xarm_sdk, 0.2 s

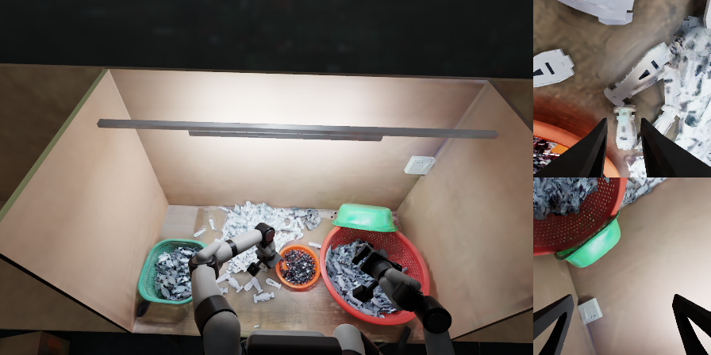R 277 -264 418, 77 1 -64, 33 85 41, 89. L 408 39 26, 1 0 -100, 68 73 1, 30. Camera -91 66 1234, 63 -1 -77, 1 -100 2
right.set_servo_cartesian([277.3, -263.6, 417.9, 147.7, 40.5, 136.5])
right.set_gripper_position(840)
left.set_servo_cartesian([408.5, 39.2, 26.3, 179.5, 0.2, 136.8])
left.set_gripper_position(280)

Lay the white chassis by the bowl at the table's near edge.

left.set_servo_cartesian([407.7, 39.5, 21.6, 179.5, 0.0, 137.0])
left.set_gripper_position(292)
